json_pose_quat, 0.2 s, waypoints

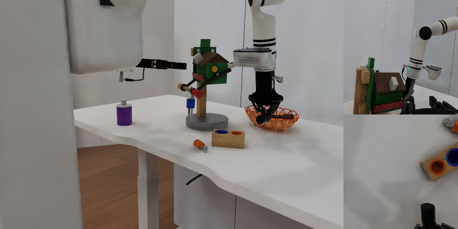R 433 -191 66, 17 -1 -99, -4 100 -1, 8. L 284 1 205, 58 -81 -6, -80 -59 10, 35. Camera -362 -607 282, 69 68 -24, 70 -71 0
{"right": {"position": [0.433, -0.191, 0.066], "rotation": [0.084, -0.020, 0.996, -0.005], "gripper": 0.008}, "left": {"position": [0.284, 0.001, 0.205], "rotation": [0.342, 0.664, -0.299, 0.594], "gripper": 0.035}}

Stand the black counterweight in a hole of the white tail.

{"right": {"position": [0.431, -0.188, 0.075], "rotation": [0.068, 0.016, 0.997, 0.013], "gripper": 0.000}, "left": {"position": [0.291, -0.013, 0.229], "rotation": [0.351, 0.660, -0.300, 0.593], "gripper": 0.037}}
